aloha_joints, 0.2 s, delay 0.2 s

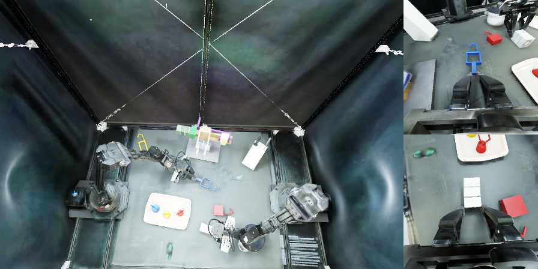R joints 33 14 37 106 -31 -66, -143 -73 21, 16 62 -77, 96 -27 -1, 35. L joints 37 24 35 79 -51 -33, 120 28 31, -35 -81 -47, -91 40 -1, 11. Camera -205 21 1227, 44 -2 -90, 1 -100 3
[0.643, 0.424, 0.618, 1.382, -0.894, -0.577, 0.18, 0.585, 0.237, 0.647, 1.857, -0.544, -1.159, 0.57]

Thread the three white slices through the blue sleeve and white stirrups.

[0.668, 0.301, 0.616, 1.582, -0.914, -0.523, 0.08, 0.585, 0.237, 0.647, 1.857, -0.543, -1.159, 0.45]
